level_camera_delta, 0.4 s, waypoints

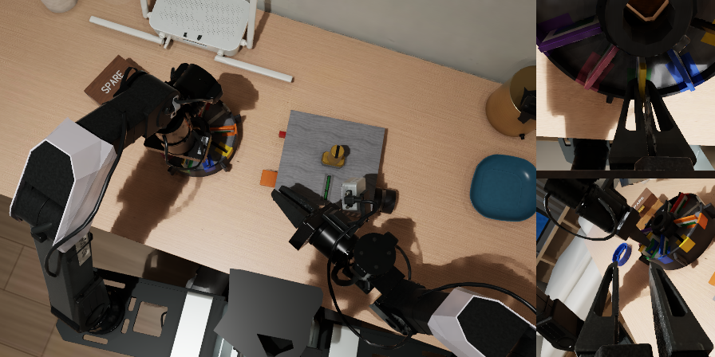R 23 747 143, -73 10 68, 49 77 41, 22. L -154 856 243, -1 100 -1, 97 1 -24, 3. Camera 929, 0 98 22, 100 0 0

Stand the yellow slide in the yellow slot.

R500500500500500500501 L506438502502487499497
